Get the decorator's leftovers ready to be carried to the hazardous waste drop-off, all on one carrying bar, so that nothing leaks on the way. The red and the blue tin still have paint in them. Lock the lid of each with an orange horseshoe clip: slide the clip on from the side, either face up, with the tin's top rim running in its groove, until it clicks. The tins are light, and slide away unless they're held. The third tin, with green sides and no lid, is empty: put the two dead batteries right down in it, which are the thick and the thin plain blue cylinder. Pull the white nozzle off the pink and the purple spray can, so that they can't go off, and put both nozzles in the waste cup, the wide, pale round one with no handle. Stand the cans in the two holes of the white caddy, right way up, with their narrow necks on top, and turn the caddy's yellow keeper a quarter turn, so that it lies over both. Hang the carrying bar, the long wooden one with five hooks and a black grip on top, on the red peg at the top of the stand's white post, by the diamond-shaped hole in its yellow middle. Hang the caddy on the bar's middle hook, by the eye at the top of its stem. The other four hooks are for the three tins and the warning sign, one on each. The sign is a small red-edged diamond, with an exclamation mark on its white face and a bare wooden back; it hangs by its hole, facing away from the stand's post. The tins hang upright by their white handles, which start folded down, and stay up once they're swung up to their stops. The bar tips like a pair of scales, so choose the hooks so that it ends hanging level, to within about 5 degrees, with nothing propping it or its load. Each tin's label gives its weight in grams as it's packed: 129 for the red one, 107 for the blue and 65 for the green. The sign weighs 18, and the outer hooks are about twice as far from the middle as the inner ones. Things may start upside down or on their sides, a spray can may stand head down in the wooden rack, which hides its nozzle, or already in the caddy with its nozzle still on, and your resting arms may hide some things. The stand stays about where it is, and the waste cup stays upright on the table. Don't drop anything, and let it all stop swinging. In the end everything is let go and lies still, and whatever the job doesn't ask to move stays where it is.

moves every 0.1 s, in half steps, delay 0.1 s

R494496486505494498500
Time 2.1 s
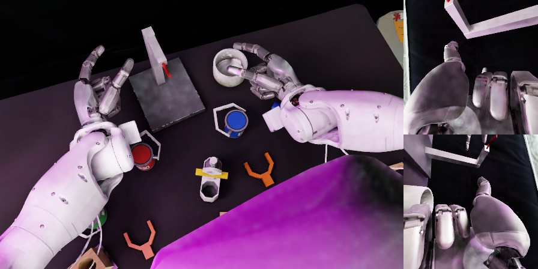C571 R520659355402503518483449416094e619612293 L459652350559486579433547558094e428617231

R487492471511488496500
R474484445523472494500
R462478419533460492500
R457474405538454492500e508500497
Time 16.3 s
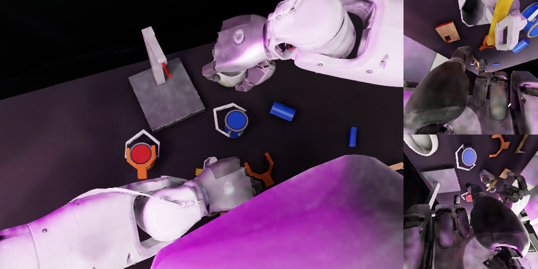C571 R517640331496599511591508459033e617583301 L522673288517596521580474554036e428592243

L592560530506514534500
L585554526505514531500e624508588
L560538518503510521500e596498558
L539522512502506514500
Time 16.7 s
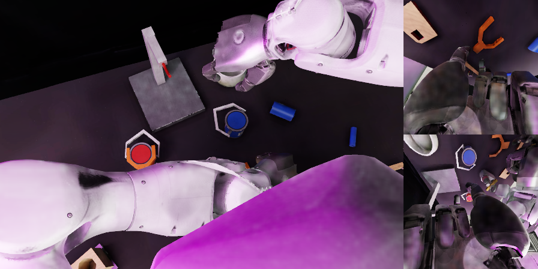C571 R517640331496599511591508459033e617583301 L540685294496597524589493545036e451596263

L516512508501502507500
L504502500
hold
hold
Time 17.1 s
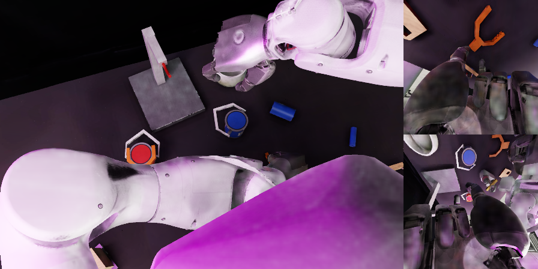C571 R517640331496599510591508459033e617583301 L544687295491597525590497543036e457596266

L496512505
L489524508
L488528507503500499491
L488528505503500499491
L494518504
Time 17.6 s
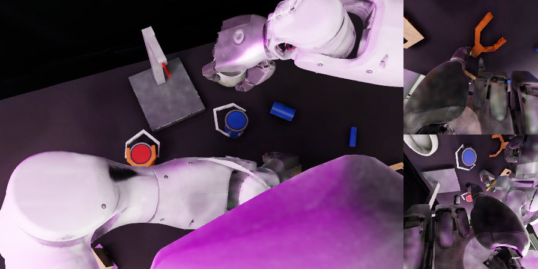C571 R517640331496599510591508459033e617583301 L542692297492596526590496543028e457598266

L499508502
L502502501500500500482e509492504
L500500500500500500482e506490505
L499500502500500500493
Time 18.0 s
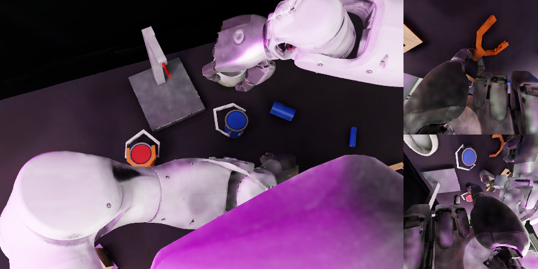C571 R517640331496599510591508459033e616583301 L541694297492596526590496543018e458599266

L499500502500500500493
L500500500500500500493
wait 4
R496514505496504500505 L500484500
R493528510491508500505 L499468502
R489560519481518497514 L497462519500490500490
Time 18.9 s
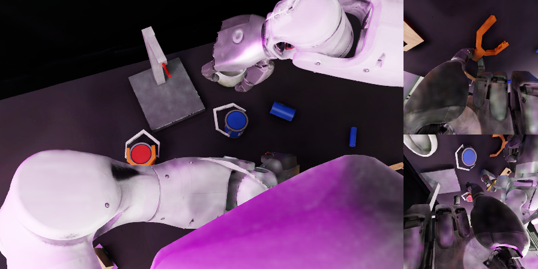C571 R517642332496600508590507457036e615585301 L541691297492596526590496543018e458597267

R484586528471526495512 L494462535500480500490
R481604531467530495519 L490464562500466500490
R479610534465532494515 L486464582500452500490
R478604531467530495518 L489474564500464500490
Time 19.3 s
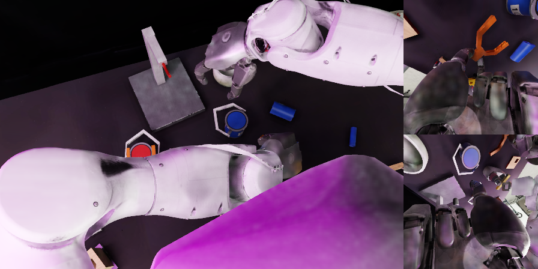C571 R513660338499599487579492439057e604594304 L539683307487596524579496561018e457594266

R478596527469528496513 L494484539500478500490
R485568517478520496510 L497492519500488500490
R489540508487510498506
R494518504494504499500
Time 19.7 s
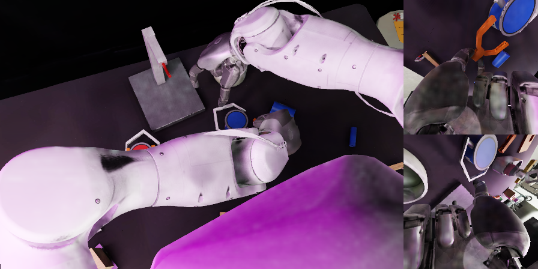C571 R509677344498595468567477429075e590603304 L538680315483596522569496572018e458595267

R496504498
hold
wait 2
R504506497 L497502501
R508514497 L496502503
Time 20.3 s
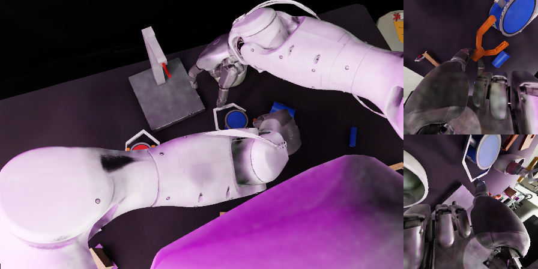C571 R508679344498594466566476429076e588604304 L538680315483596521569496572018e458595267

R513520497 L496500505
R515520496 L493500505
R513512495 L493502505
R510504494 L496502505
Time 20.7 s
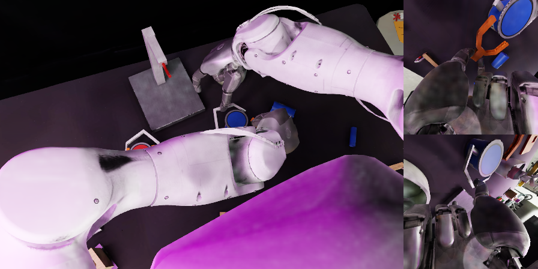C571 R511682343498594466566475429076e590606303 L536680315483596521569496572018e457595267

R506502496
Le493508496
Le493508496
hold
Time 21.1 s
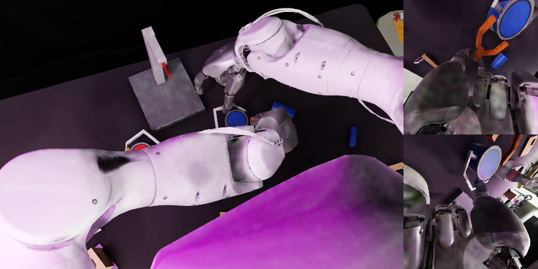C571 R512682342498594466566475429076e591606303 L536680316483596521569496572018e457596266

hold
hold
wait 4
L496498505
L492498507
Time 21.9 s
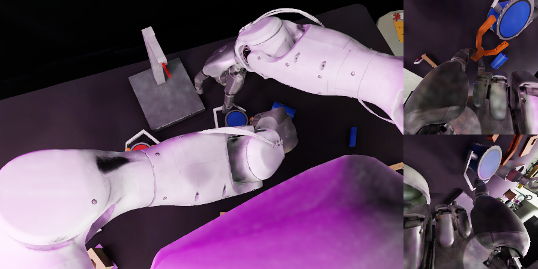C571 R512682342498594466566476429076e592606303 L536680316483596521569496572018e456596266

L491500509
L491500509
L490498511
L488498512500502500490
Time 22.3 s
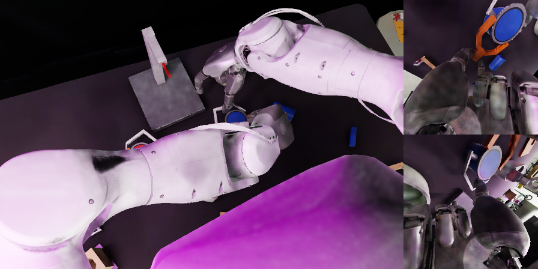C571 R512682342498594466566476429076e592606303 L534680318483596521569496572018e456596266

L487500514499502497490
L487500514
L487498514498500499490
L484498514
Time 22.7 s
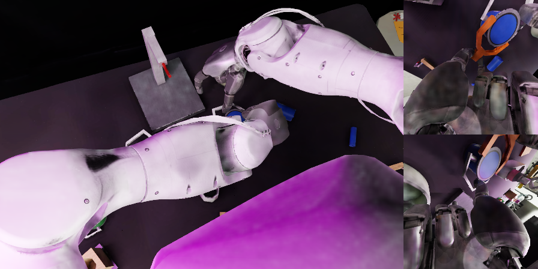C571 R512682343498594466566476429076e592606303 L532680320485597520571496571018e454595265

L484498514
L491500509
L493500510
L493500510
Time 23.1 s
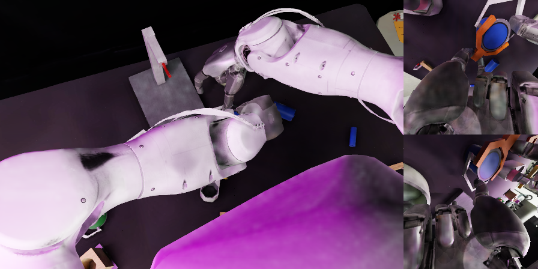C571 R512682342498594466566476429076e592606303 L529680322485597520570496571018e454595265

L496500505
L496498503
L496498503
L498500504
L498500504
L498498504
L496498503
L496500503
L498500504500498500520
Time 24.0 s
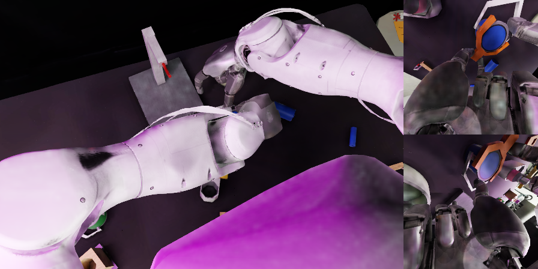C571 R512682342498594466566476429076e592606303 L529680323485597520571496571018e454595265

L498500504500498500520
L499500502502498501512
L500500500
hold
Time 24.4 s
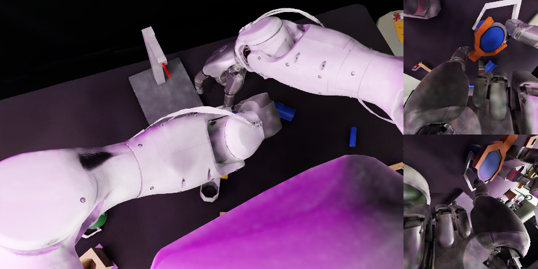C571 R512682342498594466566476429076e591606303 L528680323485597520570496572033e453594265

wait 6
R493498505 L499484493
R488496510 L498470486
R482482509 L490452479
R479468507 L482440473
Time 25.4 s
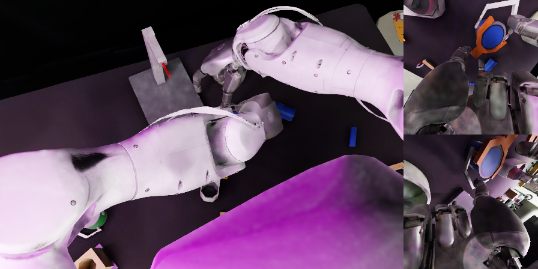C571 R510682344498594466566475429076e589605303 L528675321485597520570496571033e450591263

R481470506 L451432467497498496500
R486478506 L424430460495496496500
R492490503 L409440458496494498500
R497498501 L406452456496494498500
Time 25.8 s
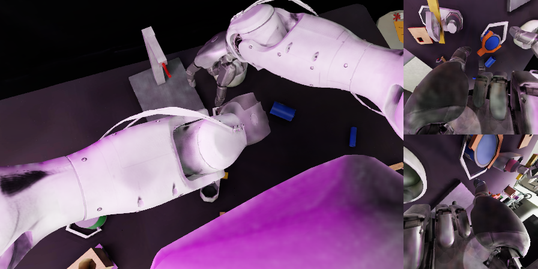C571 R507676345498594466566475429076e587604304 L516661313486597518569496573033e438583254

L402478454495492496509
L397498452495492493509
L393518450494492495512
L393530450494490495509
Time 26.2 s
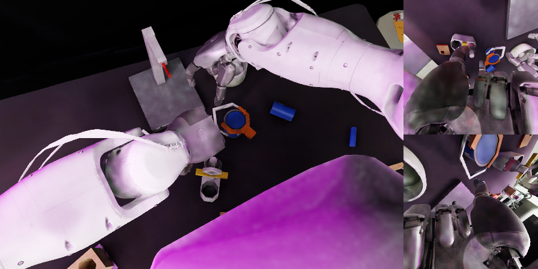C571 R507676345498594466566475429076e587603304 L494658302489598513565497576043e423579234

L394534448495490493512
L392534447495490493510
L392534447492490494512
L391534449492490494509
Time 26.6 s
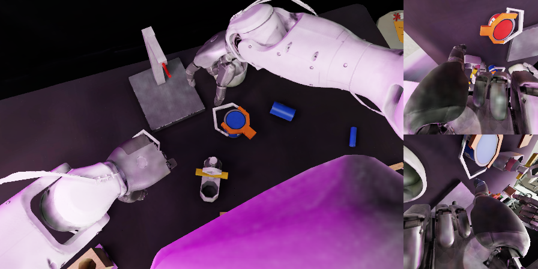C571 R507676345498594466566475429076e587603304 L471666290493599508559498581058e415583212

L397540447494490495512
L401548447494490495509
L413554451494492495505
L424558451494494495500
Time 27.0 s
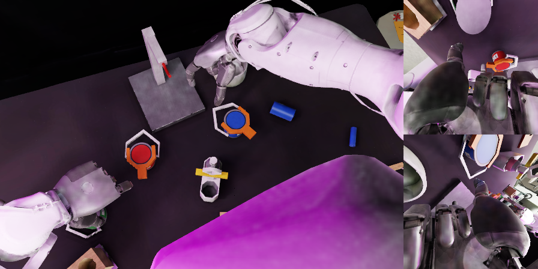C571 R507676345498594466566476429076e587603304 L449675279497600502553500585072e414588195

L451544465495494496500
L473530478
L487514491
L496504498
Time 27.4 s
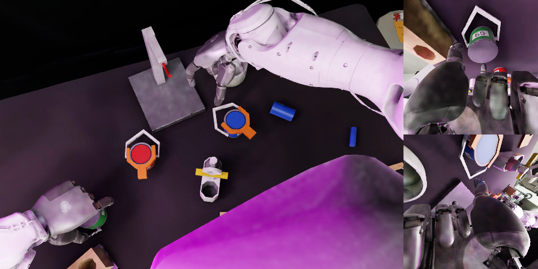C571 R507676345498594466566476429076e587603304 L439684273499600500551500586072e414590191

hold
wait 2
L494504504
L488508505
L483512507
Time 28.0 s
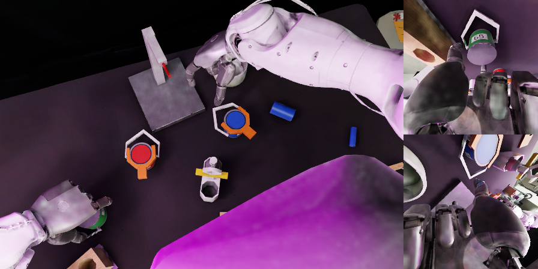C571 R507676345498594466566476429076e587603304 L438685273499600500551500586072e414590193

L479516512
L484514510
L488510507
L494506504498500499474
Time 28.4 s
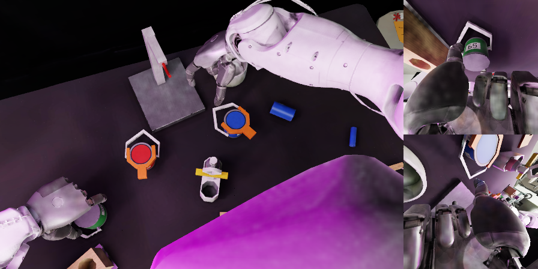C571 R507676345498594466566476429076e587603304 L434687275499600500551500586072e414589197

L499502502498500499474e499492511
L500500500500500500491
L500500500500500500492
L500500500500500500492
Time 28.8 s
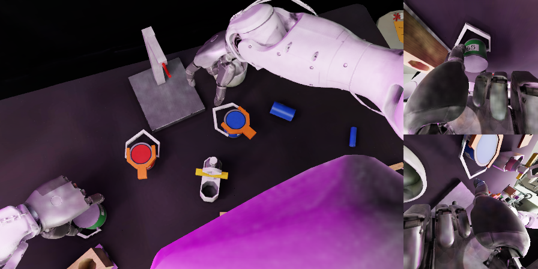C571 R507676345498594466566476429076e587603304 L433688276500600499550501586059e414589199

hold
hold
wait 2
R503486495495504506500 L500484500
R508474488488508512500 L500470500
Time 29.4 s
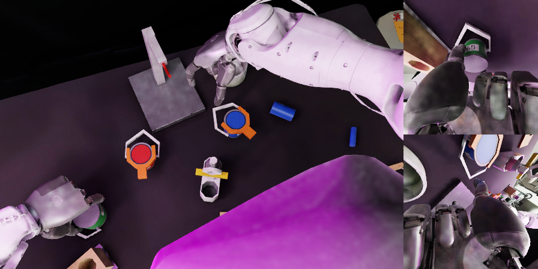C571 R507676344497594465566476429076e589603304 L433687276500600499550501586059e414589198

R521448475472514522500 L515462510504498493490
R528422460457520533500 L531460518506496487490
R537408456450524538500 L559456534511494478490
R538400450446526542500 L584454548513492469490
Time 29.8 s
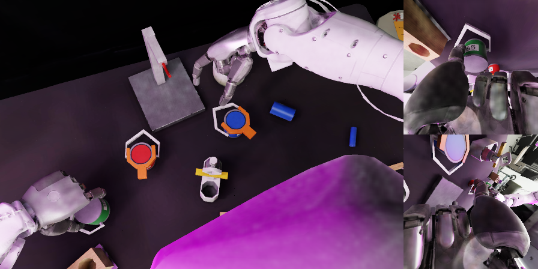C571 R511661338473579445563471428076e602604302 L439679279507600503548494587059e414589195

R538408454449526540500 L592454552515492465490
R534418459454522535500 L594452553518492464490
R522444473468514524500 L596452554518492464490
R516468486482510514500 L596454554516492463490
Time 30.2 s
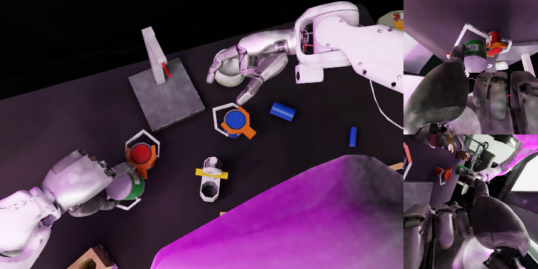C571 R517641329444544429560462430076e620606295 L459669290532593517538471588059e414588202

R508486493493506505500 L595456556517492461490
L594458557517490461490
L595464560518490458490
L596466563519490456490
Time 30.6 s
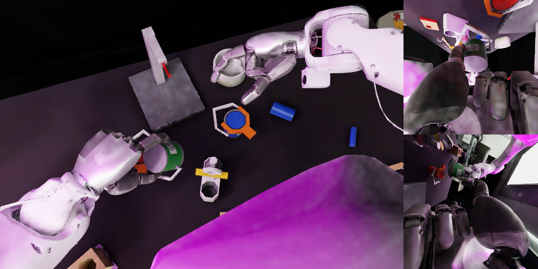C571 R519638327440537429559461430076e623606293 L479659303556576532519450585059e416591215

L595470565519490456490
L596470567521490452490e539598557
L592474563519490456490e547636518
L582478556518490460490
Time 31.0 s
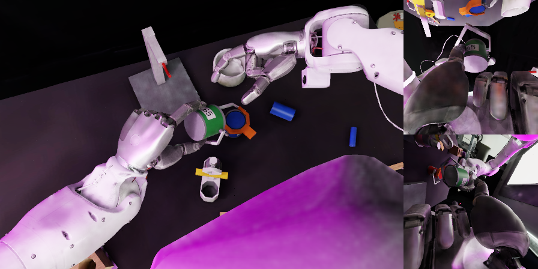C571 R519638327440537429559461430077e623606293 L500652318575547547493435576059e423606229

L557486539512494470490
L536492522507496481490
L515496510502498492490
L504500500
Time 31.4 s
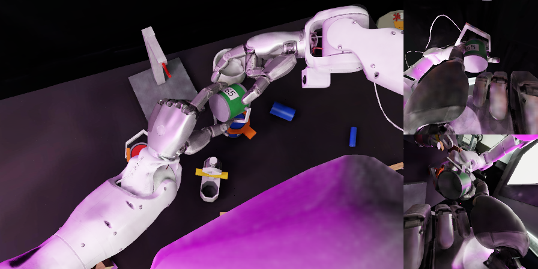C571 R519638327440537429559461430077e623606293 L511650325580528554477432570059e432625230

hold
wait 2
R497506492
R494512486500498500500
R492518480
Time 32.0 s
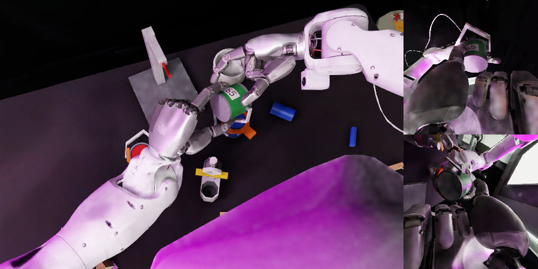C571 R519639326440537429559461430077e624606293 L511650325580528554477432570059e433626230

R489520477
R490518479498498499500
R491516482
R495508491500498500470
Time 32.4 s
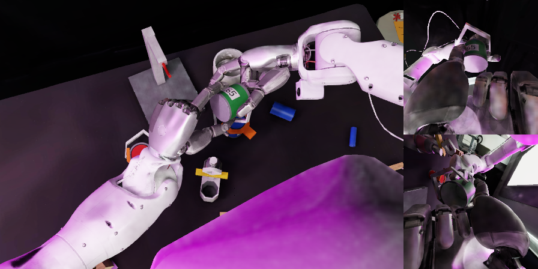C571 R517643322441537428560460430077e623607293 L511650325580528554477432570059e432626230

R499502497500498500470
R499500497500500500490
R500500500500500500492
R500500500500500500492
